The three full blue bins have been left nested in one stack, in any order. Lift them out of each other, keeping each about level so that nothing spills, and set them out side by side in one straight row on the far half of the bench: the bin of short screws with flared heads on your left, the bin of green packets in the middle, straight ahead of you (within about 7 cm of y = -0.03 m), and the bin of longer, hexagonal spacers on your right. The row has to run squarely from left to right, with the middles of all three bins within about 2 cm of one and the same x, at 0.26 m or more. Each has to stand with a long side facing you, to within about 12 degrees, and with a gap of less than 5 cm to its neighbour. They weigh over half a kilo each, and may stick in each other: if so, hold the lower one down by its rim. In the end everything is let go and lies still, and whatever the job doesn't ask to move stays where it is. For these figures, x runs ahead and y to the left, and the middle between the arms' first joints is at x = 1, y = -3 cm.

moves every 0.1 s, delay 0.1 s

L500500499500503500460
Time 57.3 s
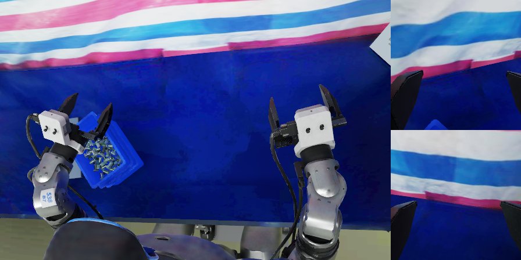C575 R505670288477530593597504523082e509679212 L404676290531531590595494470082e397684217

L499500497499506501460
L498501493498513502460
L497500489497519502477
L496501485496527503490
L495500483495532504500
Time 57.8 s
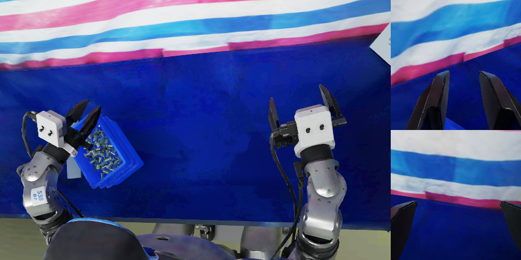C575 R505670288477530593597504523082e509679212 L404677287545536582588496453028e390680215

L493500482495535506500
L493501481495536507500
L493503479495536510500
L491503480495535512500
L490503480496535515500
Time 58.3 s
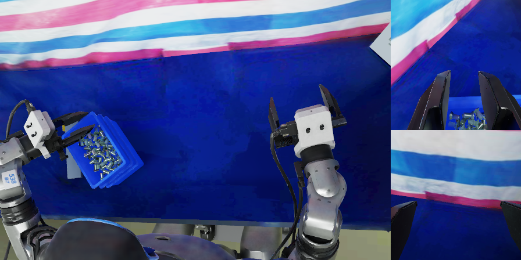C575 R505670288477530593597504523082e509679212 L402677279576548543550499413027e378666216

L489503480497535516500e485460515
L489504479499535519500e486448512
L491502479500535517500
L493501481503535516500
L491502480505534517500
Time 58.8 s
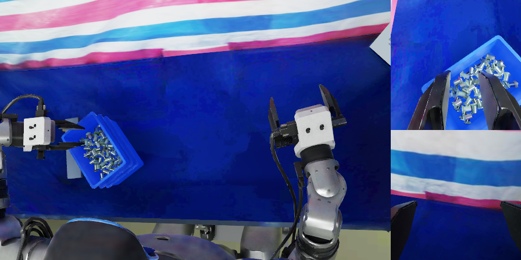C575 R505670288477530593597504523082e509679212 L398678270569572500495504400027e373648223

L490505478507533519500
L489507477507533521500
L489505479512533522500
L488502483516533522500
L490501486517529518500
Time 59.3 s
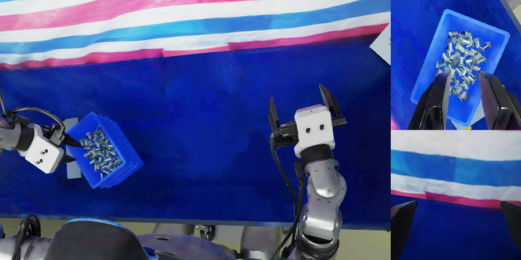C575 R505670288477530593597504523082e509679212 L394680261539590482444508418027e374635225

L493499490518526515500
L494498495514518510500
L496498497510513507500
L498498501506506503500
L497497503504502502500
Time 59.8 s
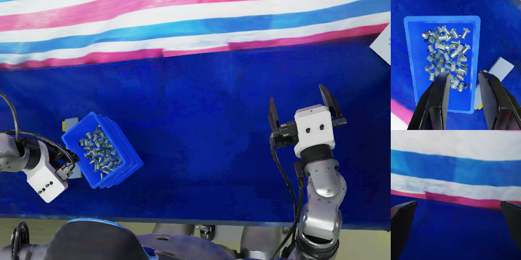C575 R505670288477530593597504523082e509679212 L392681256519598491419510442027e375627220

L498497505503499501500
L497497505503498501500
L497497505503498501500
L497496505503498501500
L497496505
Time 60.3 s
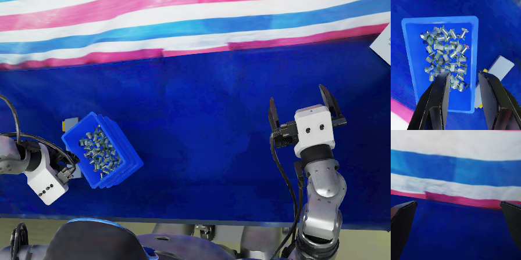C575 R505670288477530593597504523082e509679212 L392681256518598492419510443027e375626219

L498497504
L499498502
hold
hold
hold
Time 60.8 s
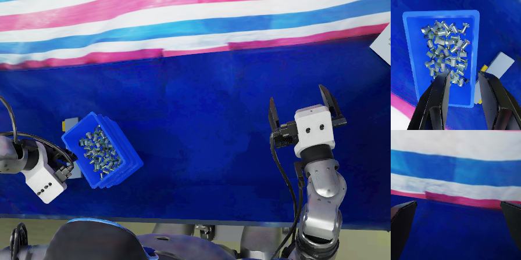C575 R505670288477530593597504523082e509679212 L391680257518598494419511442027e375625219

hold
L498504501
L495508502
L490517502
L488523502499499501500
L490529500
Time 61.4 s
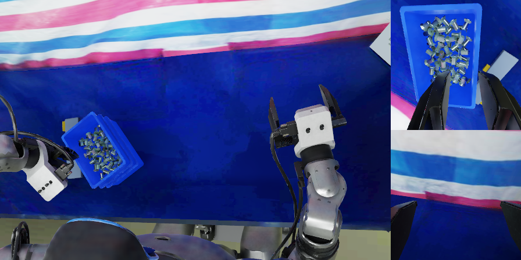C575 R505670288477530593597504523082e509679212 L389684258518598495419512442027e375628220

L492532499
L494530498
L496526499
L497519499
L498514498
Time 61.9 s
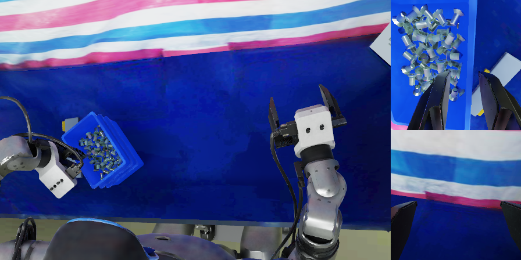C575 R505670288477530593597504523082e509679212 L388695259518598495420512442027e374633222

L498506498499499501473
L499502498499499500473
L500500498499500500487
L502500500
L503497502
